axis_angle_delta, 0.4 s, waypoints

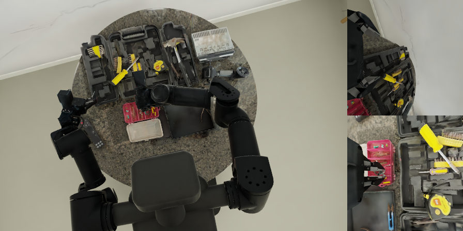R 356 56 75, 0 1 -100, 1 -100 -1, 15. L 460 324 144, 77 -24 -59, -28 -96 2, 107. Camera 194 -41 1270, 7 -2 -100, -18 -98 0

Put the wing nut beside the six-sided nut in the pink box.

right position: 0.4 0.6 -1.1; rotation: 0.28 -0.45 -0.85 0.7; gripper: 0.0
